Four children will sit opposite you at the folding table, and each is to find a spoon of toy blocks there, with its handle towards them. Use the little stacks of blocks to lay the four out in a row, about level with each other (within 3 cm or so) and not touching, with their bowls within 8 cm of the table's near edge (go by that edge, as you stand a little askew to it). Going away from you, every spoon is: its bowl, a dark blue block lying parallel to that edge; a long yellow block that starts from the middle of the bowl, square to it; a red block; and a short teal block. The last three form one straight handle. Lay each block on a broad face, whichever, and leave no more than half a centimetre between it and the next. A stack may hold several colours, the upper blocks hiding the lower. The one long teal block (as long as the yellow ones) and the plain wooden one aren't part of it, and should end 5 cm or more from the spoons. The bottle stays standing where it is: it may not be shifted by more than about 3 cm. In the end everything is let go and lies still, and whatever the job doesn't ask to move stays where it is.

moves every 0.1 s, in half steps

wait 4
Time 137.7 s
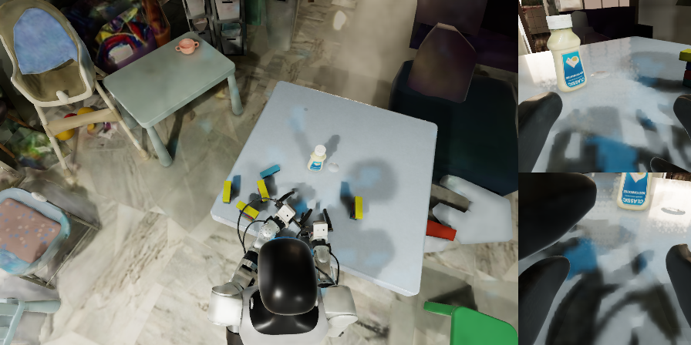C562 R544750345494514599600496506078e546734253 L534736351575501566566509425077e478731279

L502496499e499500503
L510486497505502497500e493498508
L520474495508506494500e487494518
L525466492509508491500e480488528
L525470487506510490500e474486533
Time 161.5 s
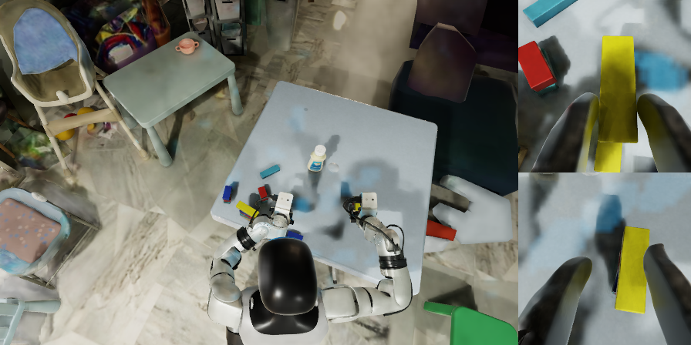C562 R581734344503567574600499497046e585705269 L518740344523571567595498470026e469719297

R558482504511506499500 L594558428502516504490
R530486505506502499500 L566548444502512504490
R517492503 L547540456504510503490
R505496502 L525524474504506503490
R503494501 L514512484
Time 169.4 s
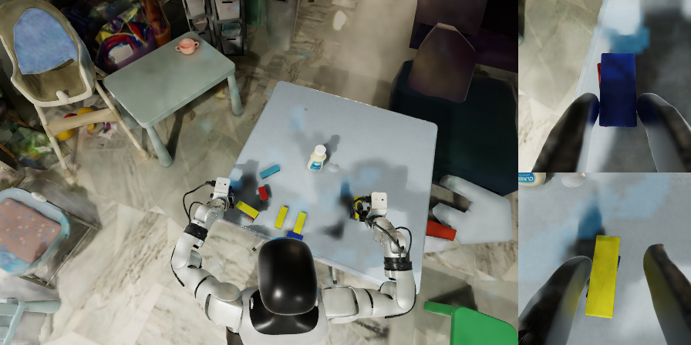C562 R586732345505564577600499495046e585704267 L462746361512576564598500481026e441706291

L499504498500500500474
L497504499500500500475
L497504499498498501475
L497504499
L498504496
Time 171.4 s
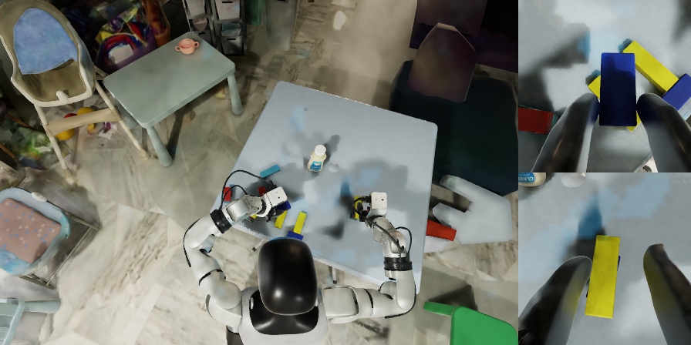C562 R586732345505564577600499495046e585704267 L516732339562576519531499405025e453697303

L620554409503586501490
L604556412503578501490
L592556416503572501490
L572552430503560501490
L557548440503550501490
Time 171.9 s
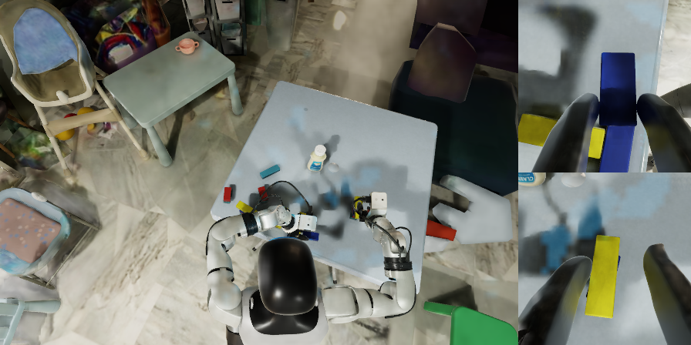C562 R586732345505564577600499495046e585704267 L539744318563576482474499403025e468700307

L535536462502532499490
L522526478502520499490
L510514493500508500490
L504508496
L503502496
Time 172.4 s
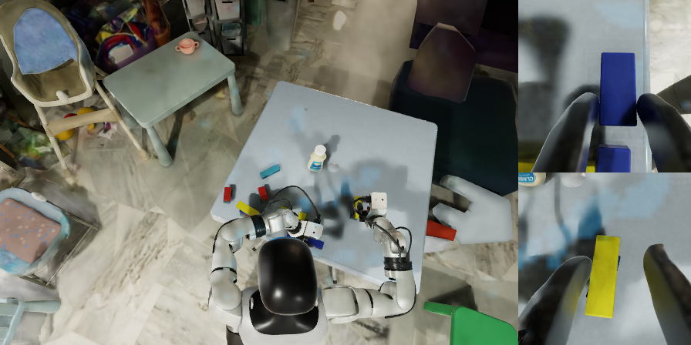C562 R586732345505564577600499495046e585704267 L543748314560576476463499407025e473702307

L503500496
L503500496
L504500496
L504500496
L503500496
L503500496
L503500496
L503500496
L503500496
L503500496
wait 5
R498512501503504501500 L500506500
R496524500503510501500 L500510500502502499490
R493540499502514499500 L500518500
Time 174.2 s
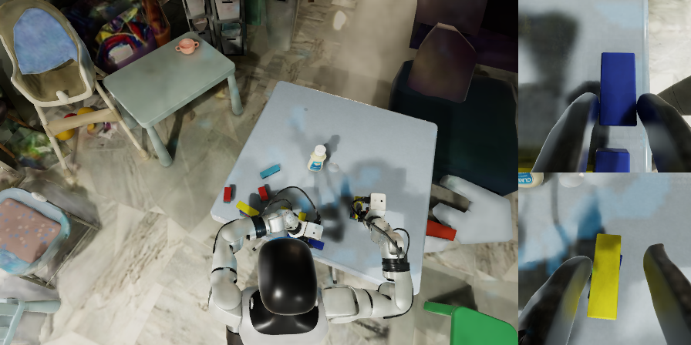C562 R586734345507563577600500491046e584706267 L543749314560576475462499407025e474703306

R493550499499518498500 L500522500
R494546501499514498500 L499520503
R495538503501508497500 L499516503
R496520502501502497460 L499512503
R498510501502500499460 L498510501
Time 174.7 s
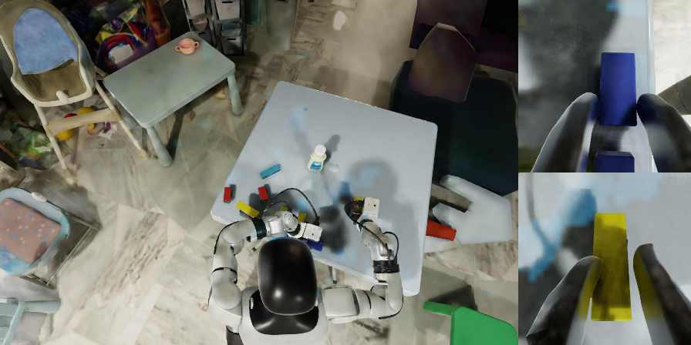C562 R585742345513563576599499483029e582712266 L543753314560576475462500407025e474705306

R500504500500500500468 L498506501500500500517
R499504498500500500475 L498504501501500502517
R497504499498500501475 L492492502501498502513
R497504499498500501475 L488480504500496500500
R492492497 L468460512499486498500
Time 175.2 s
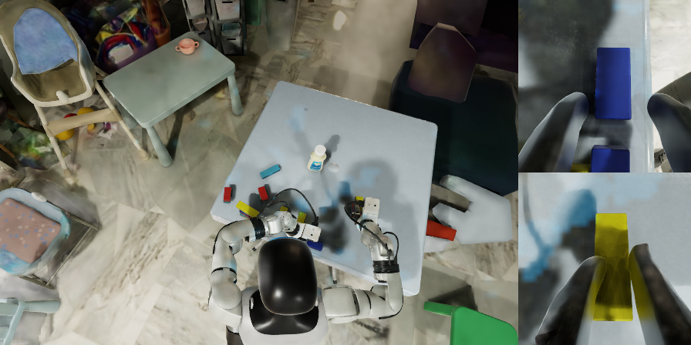C562 R586742345514563576598499483026e581712266 L541752314560576476463499407041e471704305

R492480497 L449444523500476496500
R463472489498502501490 L420432531499464494500
R441468485500506500490 L405426534498458492500
R408486472501510502490 L384428540499448489510
R390502464500512500490 L377432540499446489510
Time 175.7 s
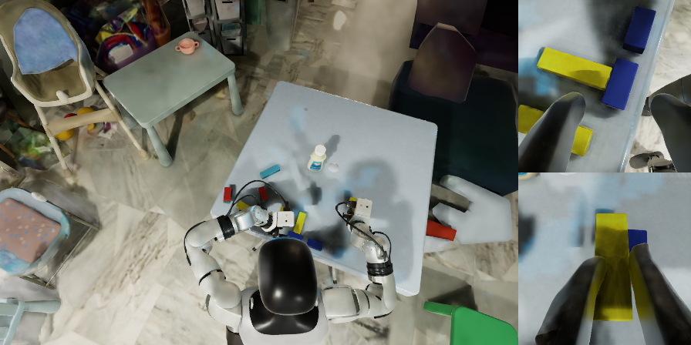C562 R576738341519564574597499476026e578717267 L518740325567574497497500400047e449697301

R374520458500512500490 L364440546501440488522
R368528456502514499490 L361446552503438487517
R376534457502512499490 L359462558504438487519
R387534463503512496490 L361474561506438486512
R415528473502508495490 L363498562507440487507
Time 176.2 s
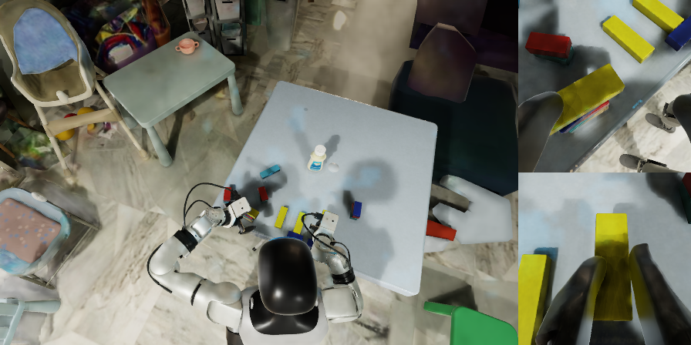C562 R551745332527564572593500464026e562731266 L484734336565570530544498410076e431691284

R436524479500504496490 L364516564509440491500
R462514486 L381530557510448493500
R475508490 L392536552511454495500
R484504495 L417534540508466498500
R485502496e473508491 L439528531506476499500
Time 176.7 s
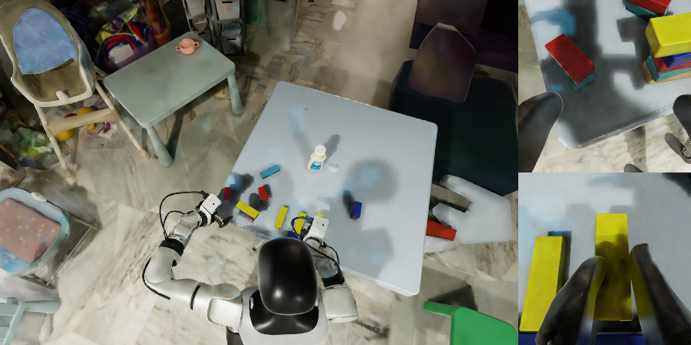C562 R546747331531563571592498461026e556733265 L461742346554566552571498429077e429694278

R485502496e473508491 L463514516504486500500
R487500497 L479508506503492501500
R488498499 L487502502
R485500496 L487500502
R485500496 L489500501
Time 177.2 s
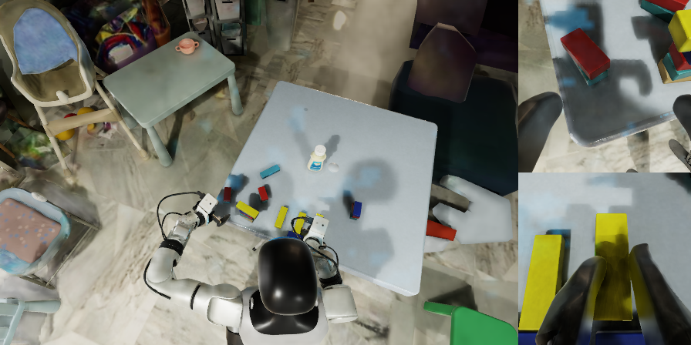C562 R546748330531563571592497461026e553734264 L459744347553565555573498432077e429695278

R486500498 L491500500
R486500498 L491500500
R486500498 L491500500
R486500498 L489500501
R486500498 L489500501
R488500499 L489500501
R488500499 L491500500
R490500498 L491500500
R490500498 L491500500
R491500500 L489500501
R491500500 L489500501
R491500500 L491500500
R493500499 L493500499
R493500499 L493500499
R491500500 L491500500
R493500499 L491500500
R493500499 L491500500
R493500499 L492500502
R493500499 L492500502
R493500499 L494498501
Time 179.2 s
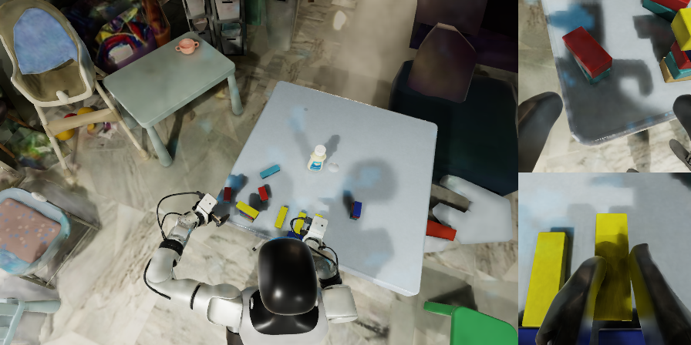C562 R546748330531564571593498462026e553734263 L459744347552565555574499432077e429695278

R493500499 L496498500
R493500499 L494498501
R504506496 L492498502
R520510490501500502490 L494498501
R521516489 L494498501
R516516492 L494498501
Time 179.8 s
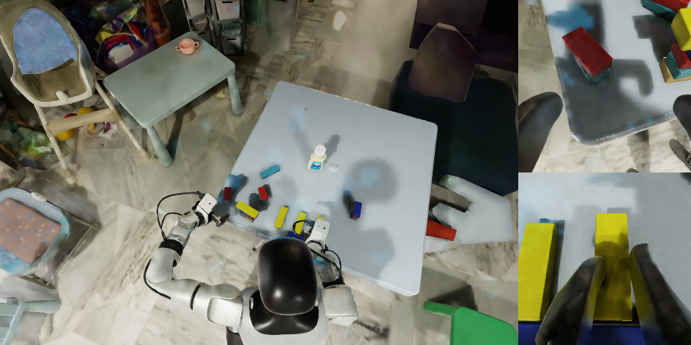C562 R548750328529564571593499463026e555733260 L459744347552565555574499432077e429695278

R505516493 L494500501
R500516491 L494500501
R498512492 L494498501
R498508492e490502485 L494498501
R500506496e490502489 L494498501
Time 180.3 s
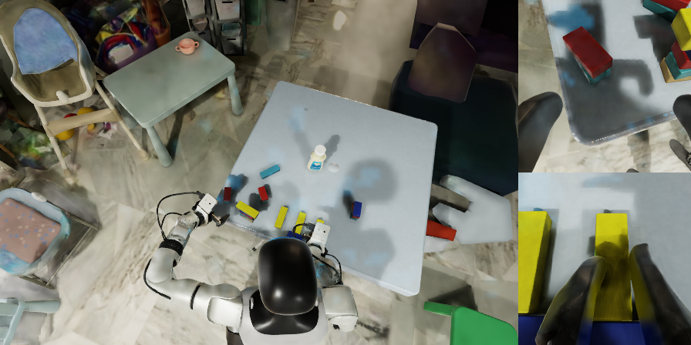C562 R547753327529564571593499463026e556733257 L458744347552565556574499432077e429695278

L494498501
R503500501502500499517 L493500499
R502500499500500500517 L493500499
R505490502500500500514 L494498501
R508480503 L494498501
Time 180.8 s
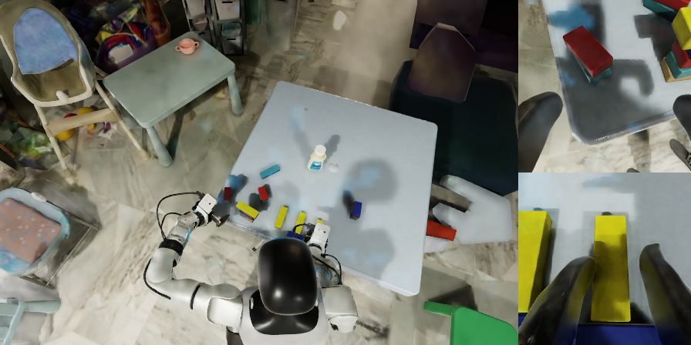C562 R548752327529563572593499463041e556733257 L458744347552565555574499432077e429695278

R530464516498494501500 L494498501
R552456528496488502500 L494498501
R580452543495484503500 L494498501
R594456549493482504500 L494498501
R608462555491480504507 L496498500
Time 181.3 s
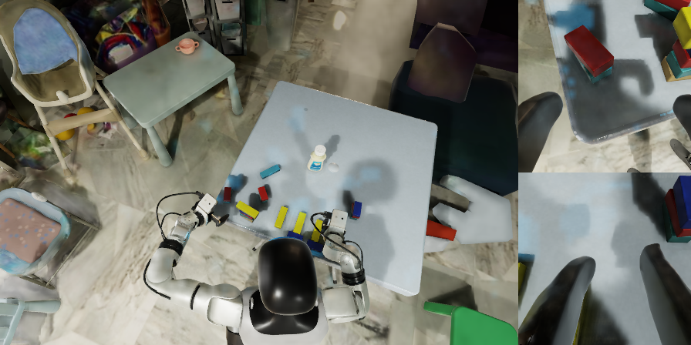C562 R562742335522565573597497474043e567727266 L458744347552565556574499433077e429695278

R613466560492478506507
R610474559493480508500
R607482553495484507500
R585490540496492504500
R564494530498496501500
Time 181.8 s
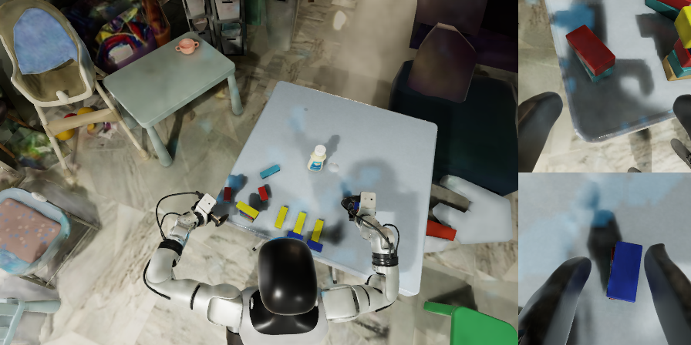C562 R582739346509570571599498490048e581712272 L458744347551565556574499433077e429695278

R536494518
R523490511
R512488505
R510484506
R512484505
R512484505
R512484505
R512484505
R512484505
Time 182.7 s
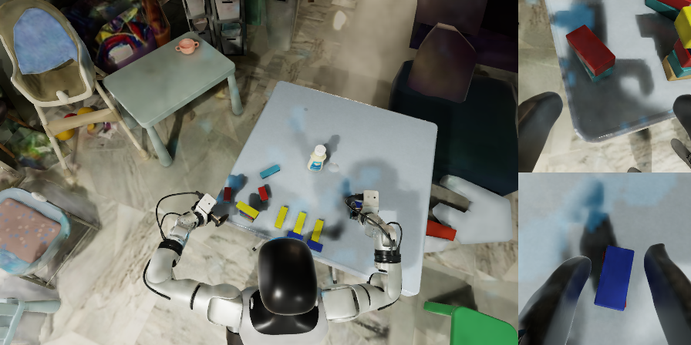C562 R584739347507570571600499491048e581710273 L458744347551565556574499433077e429695278

R512484505
R509488504
R504492504
R502494504
R502496504
R502496504
R502496504
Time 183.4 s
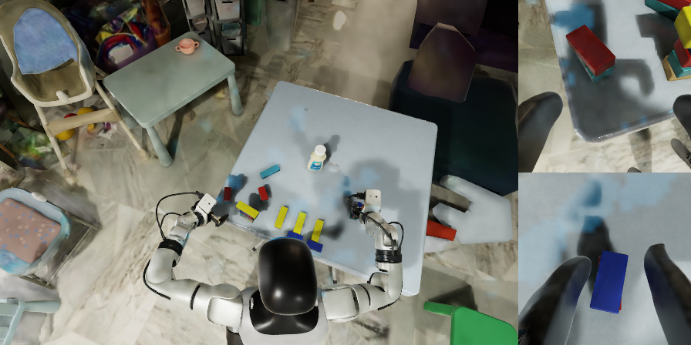C562 R585738348508569572599499490048e581710273 L458744347551565556574499433077e429695278

hold
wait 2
R503508501500506500500
R502518499500512500500
R502530499501522502500
R500536500503530501500
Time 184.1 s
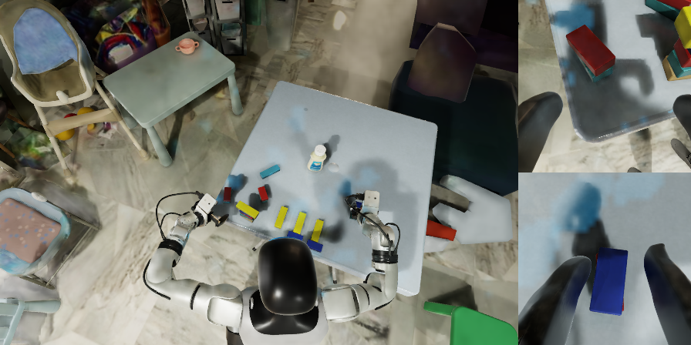C562 R586742348514570570598499481048e580713274 L458744347551565556574499433077e429695278

R501532502502526499500
R504524503501520497500
R504512503501510497460
R500510500500504500460
R497504499500500500467
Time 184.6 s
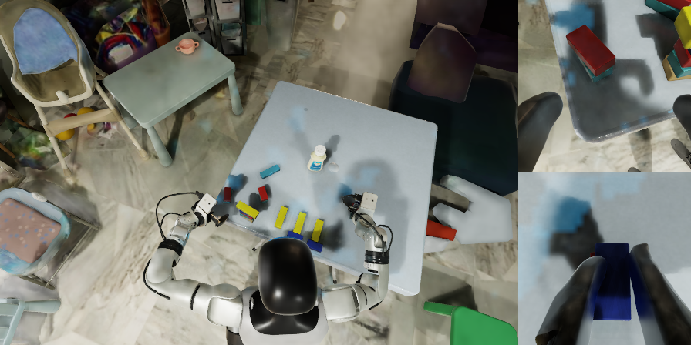C562 R587746348522569569595500470026e576717274 L458744347551565556574499433077e429695278

R496504497500500500475
R496506497500500500475
R495504498500500500475
R496504497
R496504497
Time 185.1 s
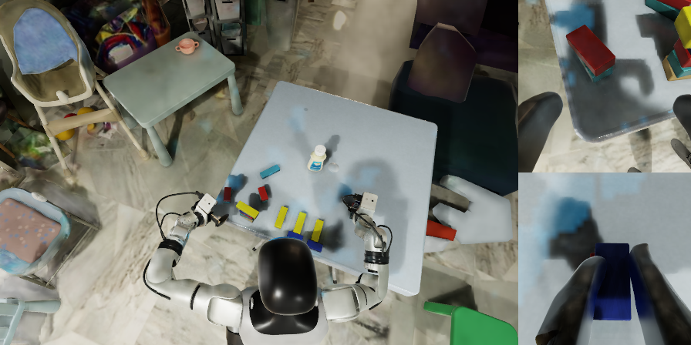C562 R587746348523568570595500469026e576717274 L458744347551565556574499433077e429695278

R496504497
R496504497
R493492495497494499490
R490480489497490499490
R478472475498474501490
R469474464498460501490
R454482449499440503490
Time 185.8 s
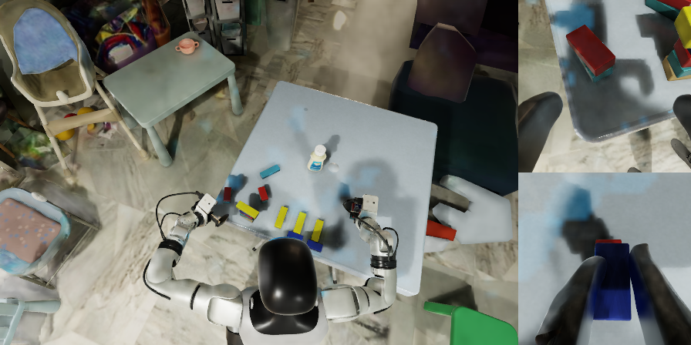C562 R584742343512570571599498486026e580713269 L458744347551565556574499433077e429695278

R444486443501430502490
R440494434503420501490
R433494433506412504490
R434500430506408504490
R435502429508406503490
